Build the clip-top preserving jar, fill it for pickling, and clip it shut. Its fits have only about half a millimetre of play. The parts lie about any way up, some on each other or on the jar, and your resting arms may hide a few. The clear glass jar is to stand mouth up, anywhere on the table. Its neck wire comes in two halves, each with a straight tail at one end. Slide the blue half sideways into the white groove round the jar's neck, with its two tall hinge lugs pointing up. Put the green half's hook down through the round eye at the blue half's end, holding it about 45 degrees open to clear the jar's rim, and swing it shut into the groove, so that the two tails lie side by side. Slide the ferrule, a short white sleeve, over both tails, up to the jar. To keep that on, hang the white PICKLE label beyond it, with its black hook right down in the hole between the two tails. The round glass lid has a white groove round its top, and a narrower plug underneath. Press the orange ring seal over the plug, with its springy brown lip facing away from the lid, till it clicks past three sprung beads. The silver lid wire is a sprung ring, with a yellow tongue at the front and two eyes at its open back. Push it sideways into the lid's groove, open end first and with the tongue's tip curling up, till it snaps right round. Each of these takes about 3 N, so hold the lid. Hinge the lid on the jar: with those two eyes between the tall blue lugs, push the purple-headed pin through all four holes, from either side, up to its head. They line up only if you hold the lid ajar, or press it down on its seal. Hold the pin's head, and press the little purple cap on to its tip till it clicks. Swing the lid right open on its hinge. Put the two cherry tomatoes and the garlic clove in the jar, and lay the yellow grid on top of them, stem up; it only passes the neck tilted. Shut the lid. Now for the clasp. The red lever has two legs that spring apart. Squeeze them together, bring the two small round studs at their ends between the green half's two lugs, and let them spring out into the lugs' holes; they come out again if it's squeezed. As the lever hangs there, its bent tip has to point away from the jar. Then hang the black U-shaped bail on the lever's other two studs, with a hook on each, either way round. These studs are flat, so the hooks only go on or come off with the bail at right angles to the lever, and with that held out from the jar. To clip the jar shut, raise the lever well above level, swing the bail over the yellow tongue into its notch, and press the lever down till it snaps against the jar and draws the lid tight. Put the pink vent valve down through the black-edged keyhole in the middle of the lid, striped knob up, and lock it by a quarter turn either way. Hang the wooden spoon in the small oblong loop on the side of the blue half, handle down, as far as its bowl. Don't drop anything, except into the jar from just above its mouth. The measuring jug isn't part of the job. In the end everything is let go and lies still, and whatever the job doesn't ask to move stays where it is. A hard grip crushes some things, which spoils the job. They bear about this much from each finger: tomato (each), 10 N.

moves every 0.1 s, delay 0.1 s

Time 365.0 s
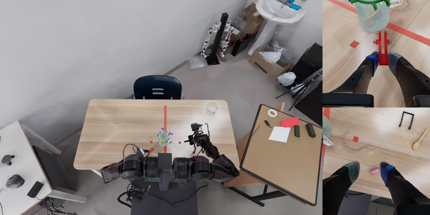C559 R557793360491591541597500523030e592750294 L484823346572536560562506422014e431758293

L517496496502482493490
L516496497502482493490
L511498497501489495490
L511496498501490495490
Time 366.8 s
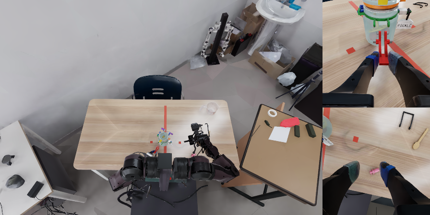C559 R557793360491591541597500523030e592750294 L493821347550525583585501448014e441765285

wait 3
L501499502500501499490
L502499505499503497490
L502500507
L501500508
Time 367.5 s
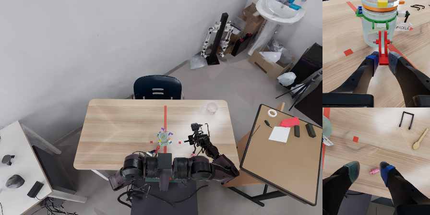C559 R557793360491591541597500523030e592750294 L494820349553524581584497446014e441765286

L502501505
L502500502
hold
hold
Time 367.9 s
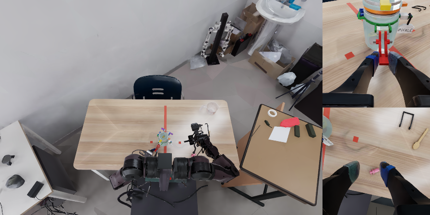C559 R557793360491591541597500523030e592750294 L495820350553524581584498446014e441765287

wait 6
L501501501
L502500503
L503499504
L504499504
L504499504
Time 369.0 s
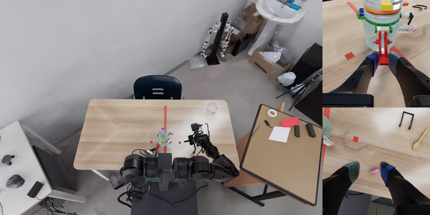C559 R557793360491591541597500523030e592750294 L495820351553525581584498446014e442766287

L504499504
L503500503
L502500501
hold
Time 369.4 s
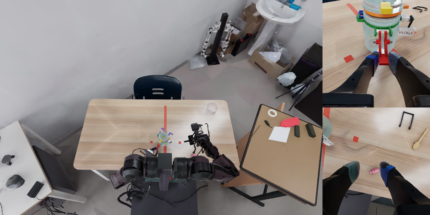C559 R557793360491591541597500523030e592750294 L496820352553524582584498446014e442766288

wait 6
L500500500499500502490
L500501500498500503490
hold
hold
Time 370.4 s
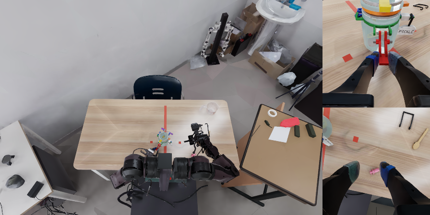C559 R557793360491591541597500523030e592750294 L497821352552527581585498447013e442766288

hold
hold
hold
hold
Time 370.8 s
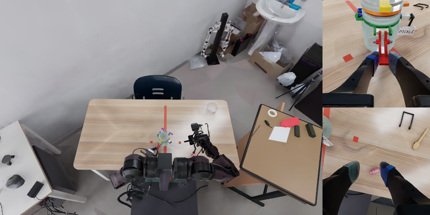C559 R557793360491591541597500523030e592750294 L496821352552527581585498447013e442766288

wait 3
L500499500
L500498499500499500490
hold
hold
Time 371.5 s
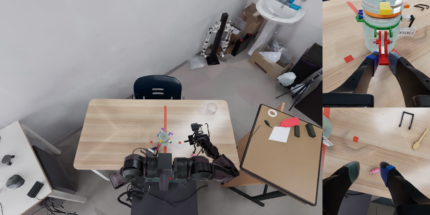C559 R557793360491591541597500523030e592750294 L497820353551527582585499447013e442766288

hold
hold
hold
hold
hold
hold
hold
hold
L500501500
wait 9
L500500500500499501522
L500500500500499501522
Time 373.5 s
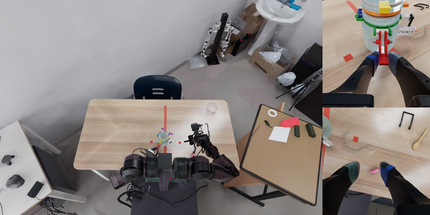C559 R557793360491591541597500523030e592750294 L496820352551527582585499447018e442766288

L500500499500500500516
L500500499
hold
hold
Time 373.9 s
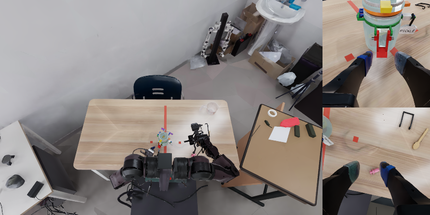C559 R557793360491591541597500523030e592750294 L496820352550527582585499448034e442766288

hold
hold
hold
hold
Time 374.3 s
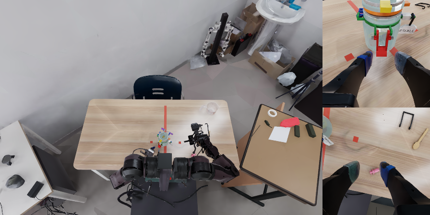C559 R557793360491591541597500523030e592750294 L496820352550527582585499448034e442766287

hold
hold
hold
hold
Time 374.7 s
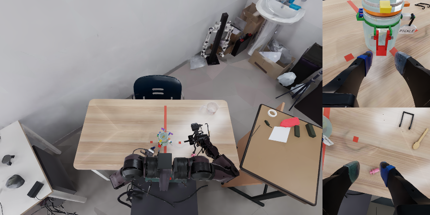C559 R557793360491591541597500523030e592750294 L496820352551527582585499448034e442766287

hold
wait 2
R506510509500503500487 L498499496
R512521518500505500487 L496498492
R515526523500506500492 L493497490
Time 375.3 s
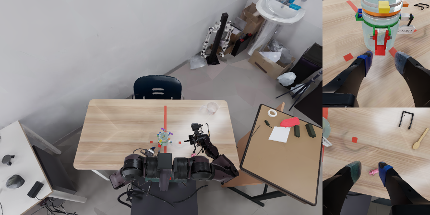C559 R559796362492591541598500520018e591752295 L496820351551528581585498447034e441765287

R509516516500504500500 L494498494
R509517516500504500500 L492496493
R511521521501504501500 L489493491
R514526523500506501500 L486493488
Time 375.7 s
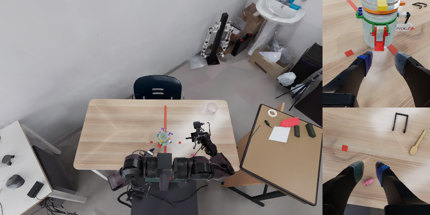C559 R563805369494591542599500514017e588756298 L494818347551527581585499447034e439763285

R509516516500504500500 L489496492
R509516516500504500500 L489495498496498502500
R512521521500504500500 L487491503492496504500
R515527524500506500500 L484489504490496505500
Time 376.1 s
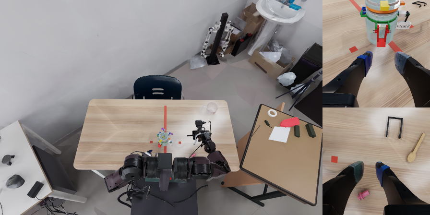C559 R568813376496591541600501508017e584759302 L490816346549533581586498449034e435759283

R509516517500504500500 L488493503494498503500
R508516516500504500500 L488492505494498503500
R511520521501504500500 L486491507491497504500
R514526523500506500500 L485486510491497505500
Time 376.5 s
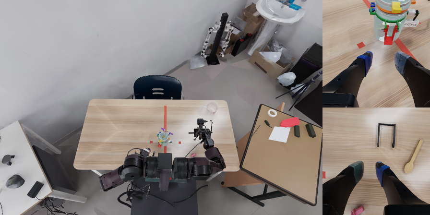C559 R572821383498591542600501502017e579761308 L486813348544545578588497452034e430754284

R509516516499504500500 L489492506494498504500
R502505508 L486488508492497504500
R500499504 L480485512487495506500
R500499502 L477477518487496507500
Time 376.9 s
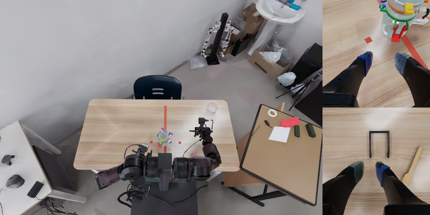C559 R574825387500591541600501498017e576762313 L480809350537560571590496457034e425748287

L477477518487496508500
L477477518487495508500
L478476518488495507500
L479478518489496507500
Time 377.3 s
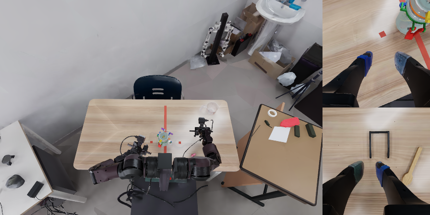C559 R575825387500591541600501498017e576761314 L472802354525578558593496464034e420742293

L482480517491497506500
L486482516494497505500
L493487512498498503500
L494490509498498502500
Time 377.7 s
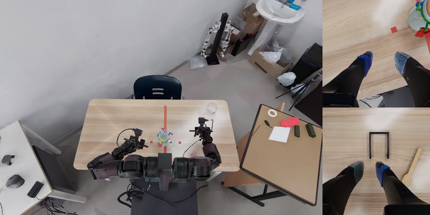C559 R575825387500591541600501498017e576761314 L466797359517585549595500468034e419739297

L494492507496498501500
L493491508497498501500
L494492508498498502500
L494494507497498502500
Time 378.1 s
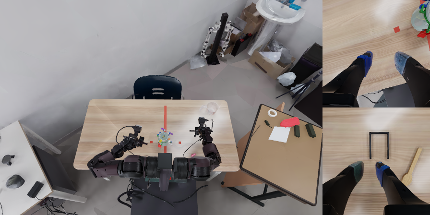C559 R575825387500591541600501498017e576761314 L464794360514589544595500469034e419739299

L494493508497498501500
L494493507497498501500
L497495506
L499497505
